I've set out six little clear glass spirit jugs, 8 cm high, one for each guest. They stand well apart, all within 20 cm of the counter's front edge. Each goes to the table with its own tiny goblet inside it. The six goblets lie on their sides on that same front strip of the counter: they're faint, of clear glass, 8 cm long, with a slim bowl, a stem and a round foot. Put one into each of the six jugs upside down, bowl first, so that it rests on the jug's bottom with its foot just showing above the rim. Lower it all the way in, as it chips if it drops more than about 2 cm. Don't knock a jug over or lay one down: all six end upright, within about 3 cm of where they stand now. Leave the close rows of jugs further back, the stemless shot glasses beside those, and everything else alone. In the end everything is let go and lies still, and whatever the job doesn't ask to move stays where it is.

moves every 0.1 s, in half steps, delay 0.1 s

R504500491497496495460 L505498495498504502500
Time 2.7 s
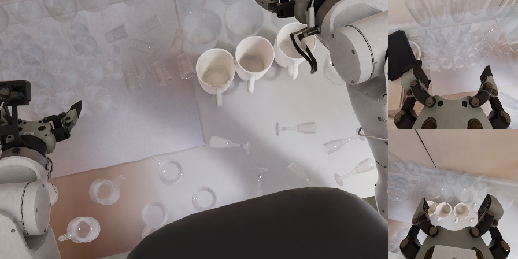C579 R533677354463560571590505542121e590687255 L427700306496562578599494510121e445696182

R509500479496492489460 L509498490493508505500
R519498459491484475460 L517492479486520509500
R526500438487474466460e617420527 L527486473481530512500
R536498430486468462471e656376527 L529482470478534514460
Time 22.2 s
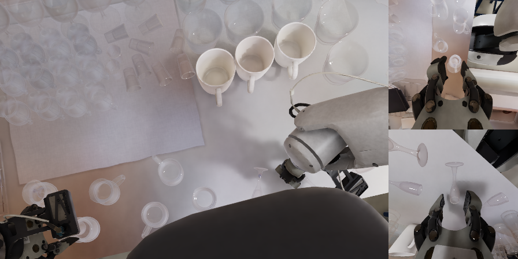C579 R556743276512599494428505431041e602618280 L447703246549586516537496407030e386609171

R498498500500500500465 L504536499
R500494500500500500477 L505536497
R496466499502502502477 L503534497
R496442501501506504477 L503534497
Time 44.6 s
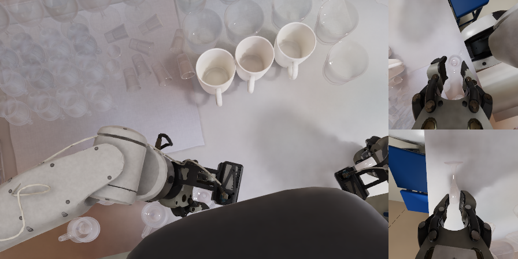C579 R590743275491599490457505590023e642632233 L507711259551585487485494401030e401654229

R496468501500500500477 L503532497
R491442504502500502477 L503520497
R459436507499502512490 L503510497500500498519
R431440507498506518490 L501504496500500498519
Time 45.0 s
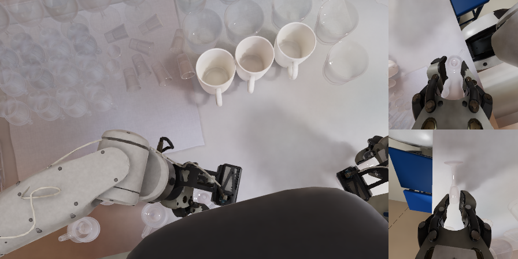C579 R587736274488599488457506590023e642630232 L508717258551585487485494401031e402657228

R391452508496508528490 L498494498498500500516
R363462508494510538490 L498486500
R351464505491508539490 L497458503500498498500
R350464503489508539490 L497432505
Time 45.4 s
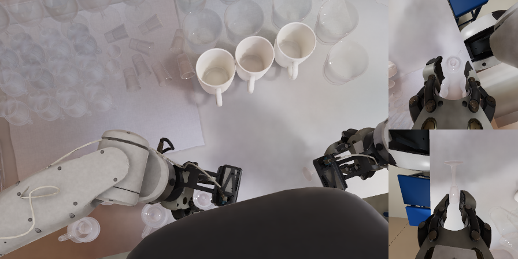C579 R563726275466593485464502593023e641633235 L508715257552584486485492401048e401656227

R349464505489508539490 L483430523507488485500
R351466505487508538490 L470436534511478472500
R348464502485508540490e461570553 L447450543505466458500
R348464502485506540490e454578551 L439456550504462446500
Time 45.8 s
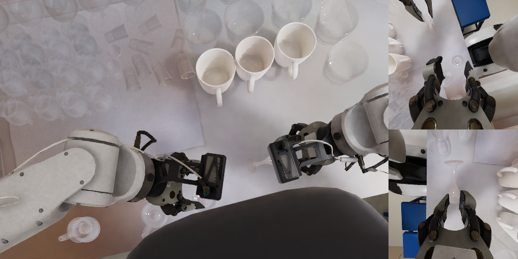C579 R532717276441578481471501596023e635643246 L504700263566575495495498400048e395651219

R355470496485506538490 L431464552501464443500
R364470496486506536490 L432468548498468444500
R403478494488502524490 L446478539498476456500
R435486496493500515490 L459488526497484469500
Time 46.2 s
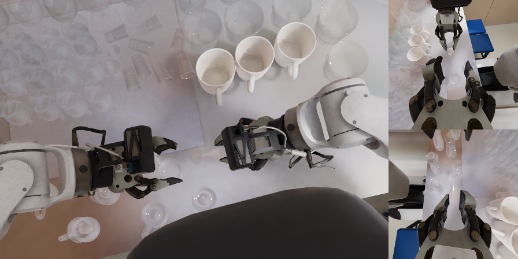C579 R504710276422559478475503597023e626656254 L492690274590542514517497402048e387650201

R467494499496500507490 L478494514497492485500
R488498497 L488502506
hold
hold
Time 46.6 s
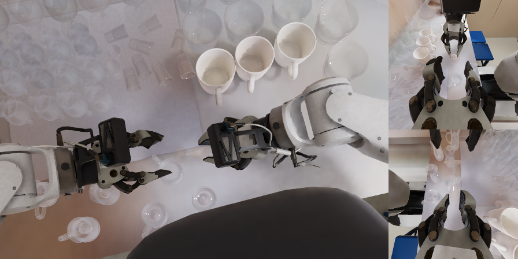C579 R498709276419555477475504597023e623659257 L488688276593533518522493403048e387650198

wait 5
L506502499500498498500
L514506501
L530510503500496498500
L542514505500494500500
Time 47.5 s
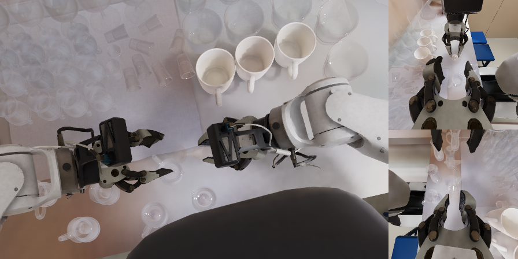C579 R497709276419554477475505597023e623659257 L489689277592533521524494403048e388651198

L535512498498496500500
L525506498
L513504497498498498460
R500498500 L509500498500500498460
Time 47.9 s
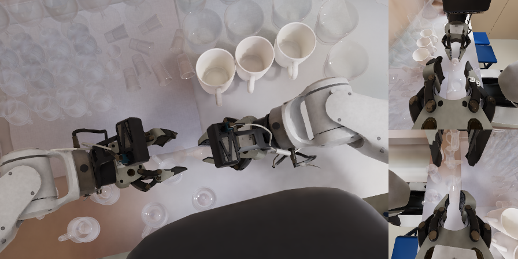C579 R497709276419554477475505597023e623659257 L495691278592533523527493404041e389654200

L505500497500500500465
R500500498 L502502498500500500471
R500498498500500500525 L502500498500500500471
R498498500500500500525 L502500498500500500471
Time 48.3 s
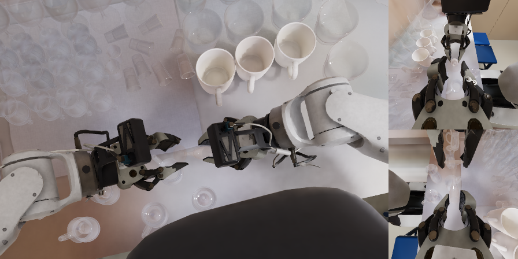C579 R498709276419554477475505597025e623659257 L495691278592532524527493404029e389654200

R510496502500500500521 L498498498498502508490
R521494507500500500505 L497494497496504518490
R546482515 L489488495496508536490
R563472518 L483488492494510552490
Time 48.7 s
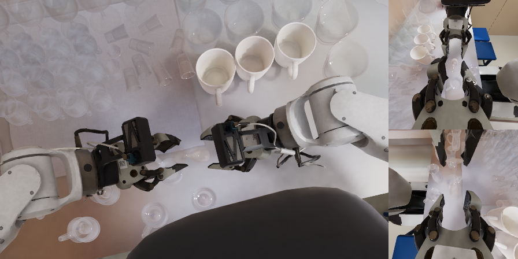C579 R500707276419554475474506596047e625657255 L495691277588543521526493404029e389652202

R574470525 L481490492493514560490
R574470525 L484498490490518563490
R557478521 L491502494493516548490
R537486517 L497504497497512532490
